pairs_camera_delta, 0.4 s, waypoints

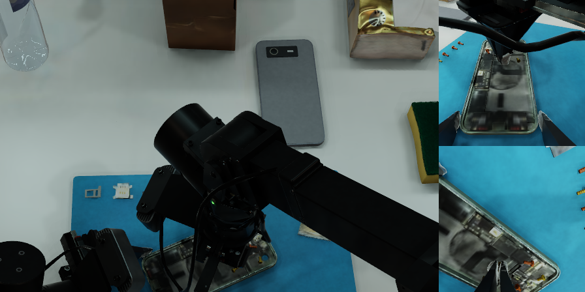R 10 120 889, -3 46 89, 40 -81 44, 3. L -73 156 875, 82 -14 56, 42 81 -41, 73. Camera 860, 2 -47 -88

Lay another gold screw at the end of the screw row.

R: position x=+2 y=-10 z=-20 rotation rx=-0.5 ry=+0.5 rz=-0.2 grip=-3 | L: position x=+0 y=+0 z=+0 grip=-12
